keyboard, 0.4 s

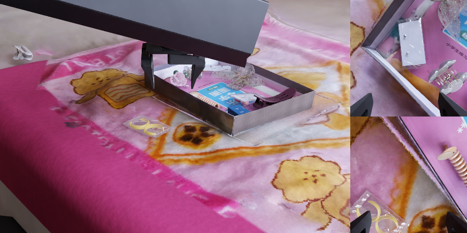R -5 405 959, -1 98 17, 100 1 2, 75. L 32 403 1204, 51 86 8, -21 21 -95, 67. Camera 491, 0 45 89, 100 0 0

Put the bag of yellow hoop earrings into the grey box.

R> a9 s8 q8 x1 L> a43 r4 w15 i1 e4 j3
